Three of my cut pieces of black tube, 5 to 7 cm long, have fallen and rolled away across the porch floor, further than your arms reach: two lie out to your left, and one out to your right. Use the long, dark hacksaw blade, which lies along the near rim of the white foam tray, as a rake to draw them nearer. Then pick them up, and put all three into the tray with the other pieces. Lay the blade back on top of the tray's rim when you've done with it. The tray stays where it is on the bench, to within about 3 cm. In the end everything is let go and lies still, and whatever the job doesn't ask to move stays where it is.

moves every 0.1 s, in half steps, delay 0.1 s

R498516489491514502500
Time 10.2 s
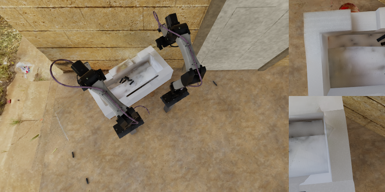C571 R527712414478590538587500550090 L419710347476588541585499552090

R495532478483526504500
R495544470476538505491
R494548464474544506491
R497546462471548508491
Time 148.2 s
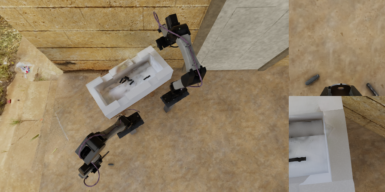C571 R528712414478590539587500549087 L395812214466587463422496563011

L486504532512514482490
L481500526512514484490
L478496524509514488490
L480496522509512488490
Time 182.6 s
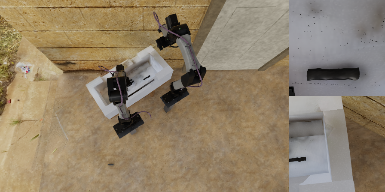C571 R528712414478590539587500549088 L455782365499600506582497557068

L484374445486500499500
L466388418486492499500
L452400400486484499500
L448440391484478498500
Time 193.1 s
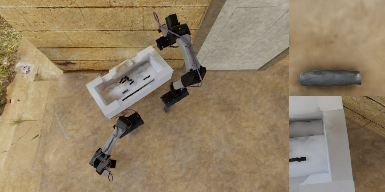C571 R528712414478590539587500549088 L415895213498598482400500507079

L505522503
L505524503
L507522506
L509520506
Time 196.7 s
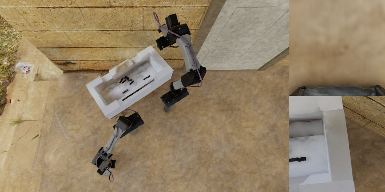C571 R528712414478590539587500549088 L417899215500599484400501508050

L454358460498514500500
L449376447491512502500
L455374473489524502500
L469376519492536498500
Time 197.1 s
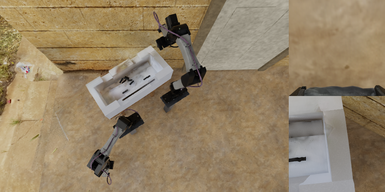C571 R528712414478590539587500549088 L412883210498599483401500513050

L486366567498548491500
L480358565496552493500
L465352543490554498500
L461346534487554501500
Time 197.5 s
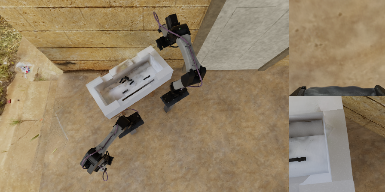C571 R528712414478590539587500549088 L415865228502600491407505537050

L462348538487554501500
L471354551490554498500
L478358558491554496500
L483360564493554494500
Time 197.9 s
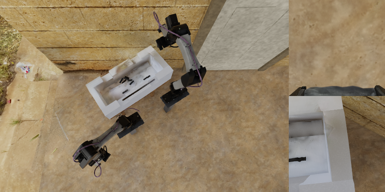C571 R528712414478590539587500549088 L412844238498599488421506561050

L488360567494554492500
L493360570494552490500
L501362574495552488500
L508366580495552486500
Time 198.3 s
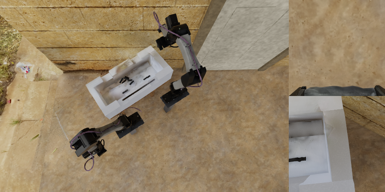C571 R528712414478590539587500549088 L408823250495599487441507581050

L515368582497550485500
L521370585498550483500
L529370587498550481500
L534372588497550477500
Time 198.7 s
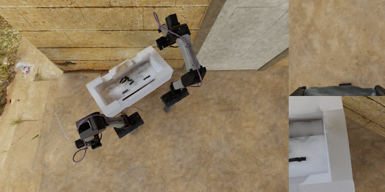C571 R528712414478590539587500549088 L404802263492599488466509594050

L540374590498550475500
L541374586498548475500
L538370583497548479500
L536368581494548480500
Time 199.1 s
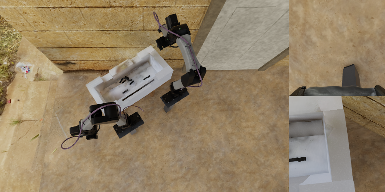C571 R528712414478590539587500549088 L404783278494599490494510599050

L544374584494548480500
L551382586495550478500
L557404579494544480500
L559422570495538485500
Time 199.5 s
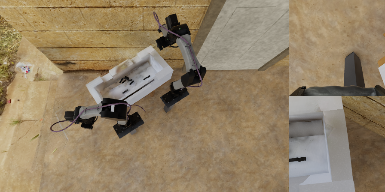C571 R528712414478590539587500549088 L405766294496600491522510597050

L559436561497534487500
L559446561498532491500
L554450566499530494500
L554454568501530496500
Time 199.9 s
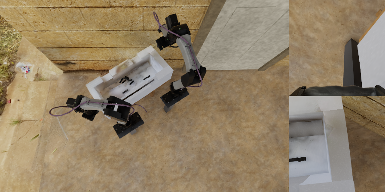C571 R528712414478590539587500549088 L411760306500600491543509590050

L541462545502516499500
L541470543504514501500
L546476550504516501500
L552478566504524501500
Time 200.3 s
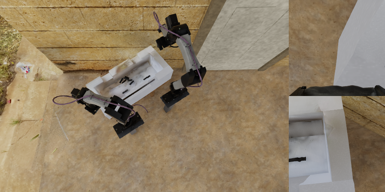C571 R528712414478590539587500549088 L417758316500600492555507583050

L545480552504518501500
L544482550506514501500
L543486553506514501500
L550488567508520502500
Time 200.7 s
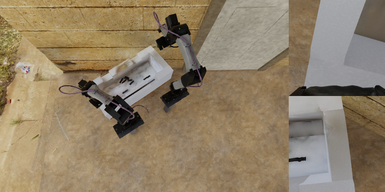C571 R528712414478590539587500549088 L423758326500600493567505574050

L538488554508516502500
L534496555508514502500
L535500560508514502500
L541506571510518502500
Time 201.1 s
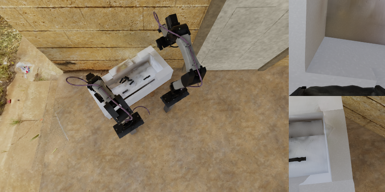C571 R528712414478590539587500549088 L430759335501600495576502565050

L533500559510514502500
L523516549509506504500
L520534544507504504500
L524554545507504504500
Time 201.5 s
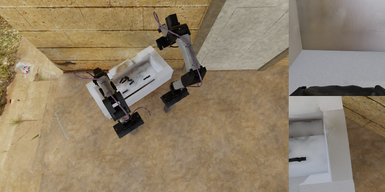C571 R528712414478590539587500549088 L435763345501600498581500558050

L524546528
L518552521
L510558519505496503500
L512576517503496503500
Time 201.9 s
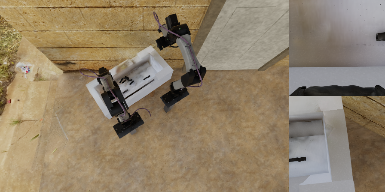C571 R528712414478590539587500549088 L438773349501600499583500556050

L511560515
L505556515507496504500
L499550514509496506500
L500554508505496503500
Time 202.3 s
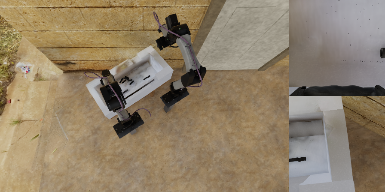C571 R528712414478590539587500549088 L439785350501600498582500557050

L503548505
L500536508505498503500
L501522506505498503500
L501516502
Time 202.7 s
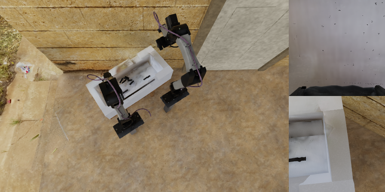C571 R528712414478590539587500549088 L439793351501600499582500557050

L504514501
L505514497
L506514493
L506514493
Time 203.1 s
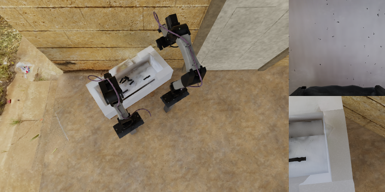C571 R528712414478590539587500549088 L439796352501600500582499557050

L506512493
L506508493
L506502493
L506498493
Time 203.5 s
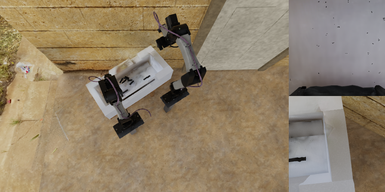C571 R528712414478590539587500549088 L439798352501600501582499557050

L506496491
L507496489
L506496491
L501494494
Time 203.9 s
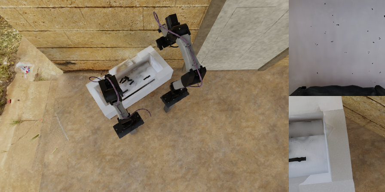C571 R528712414478590539587500549088 L440799351501600500582499557050

L501494494
L501494496
L500494498
L498494501
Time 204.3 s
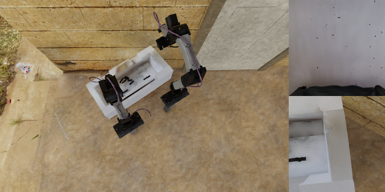C571 R528712414478590539587500549088 L440798350501600499582500558050

L497496503
L497498503
hold
hold
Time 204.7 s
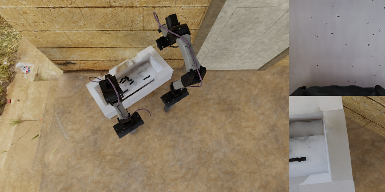C571 R528712414478590539587500549088 L440798351501600500582500558050

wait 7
L499500504502500500516
L497500503501500502516
L498500501501500502510
hold
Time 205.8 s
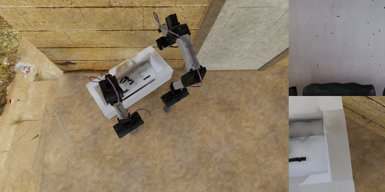C571 R528712414478590539587500549088 L440798351501600500582500558065

hold
hold
hold
hold
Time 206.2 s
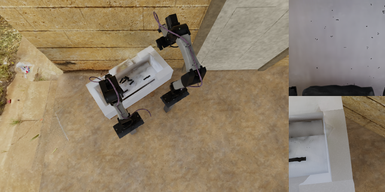C571 R528712414478590539587500549088 L440798351500600501582499558065

hold
hold
L501500496
L501500496
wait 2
L501462496
L500422498
L499384496
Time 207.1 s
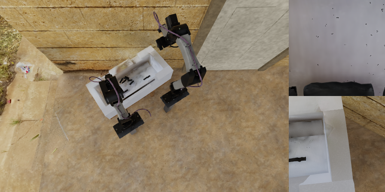C571 R528712414478590539587500549088 L440794351500600501582500558065

L495370495
L491366475493500496500
L488366456487502493500
L473372432485502492500
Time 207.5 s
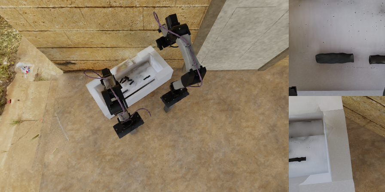C571 R528712414478590539587500549088 L438772352497600506581499558065

L462378417487502493500
L460408408487504493509
L462434411487508493509
L464454419490512491505
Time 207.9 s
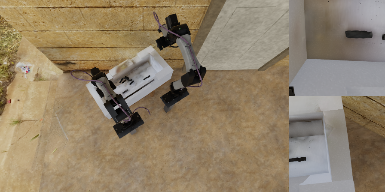C571 R528712414478590539587500549088 L429755341497600504579500561073

L472468444491512494500
L469464449497512495506
L463460450499512498506
L451456439500510498500
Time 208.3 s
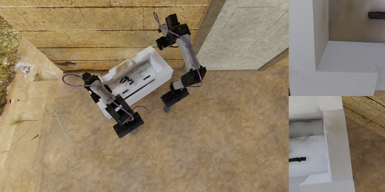C571 R528712414478590539587500549088 L424751331500600500580500560079

L462462454502510499500
L464464454500512498506
L460462451500512498506
L451458445502510499500
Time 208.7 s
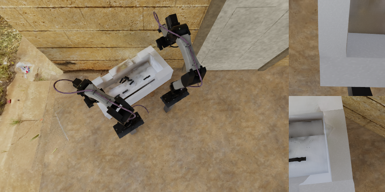C571 R528712414478590539587500549088 L417746323499600500580500560084

L460468453501510496500
L470478462499512494506
L474482469499512494506
L474482469501508494500
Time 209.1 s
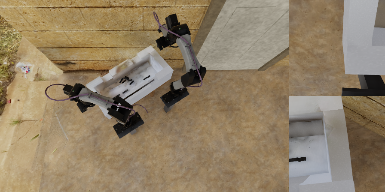C571 R528712414478590539587500549088 L411741315499600500580501560089

L475482476501508496500
L480486481501508496500
L483488486501506496500
L483490486501506496500
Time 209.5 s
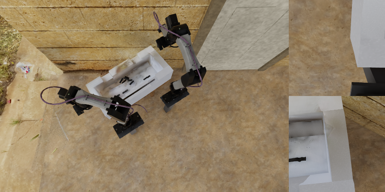C571 R528712414478590539587500549088 L408739311499600500581501559090

L482490488501504496500
L482492488501504496500
L484492488
L488494491
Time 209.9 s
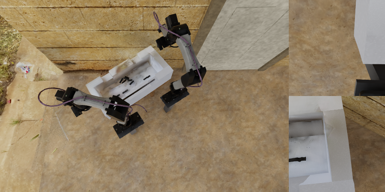C571 R528712414478590539587500549088 L406738309499600500581501558090

L491496496
L492496500
L492498500
L492498500
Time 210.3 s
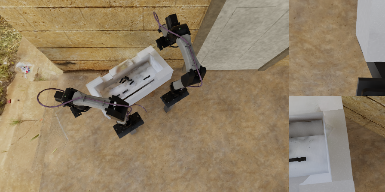C571 R528712414478590539587500549088 L405737308500600500582501557090

L494500501
hold
hold
hold
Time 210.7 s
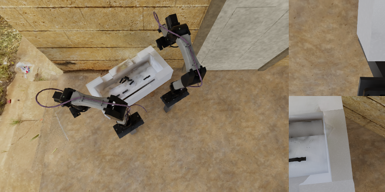C571 R528712414478590539587500549088 L404737308500600499582500557090

hold
hold
hold
hold
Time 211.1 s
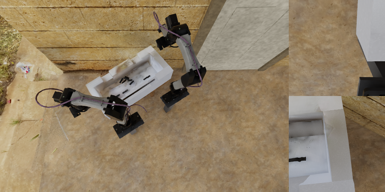C571 R528712414478590539587500549088 L404737308501600500582499557090

hold
hold
hold
hold
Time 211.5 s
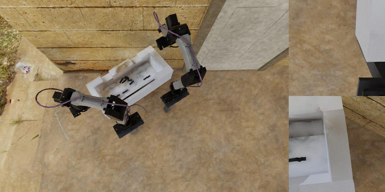C571 R528712414478590539587500549088 L404737308501600500582499557090

hold
hold
hold
hold
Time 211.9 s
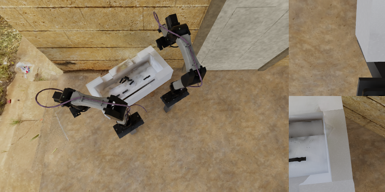C571 R528712414478590539587500549088 L404737308501600500582499557090

done
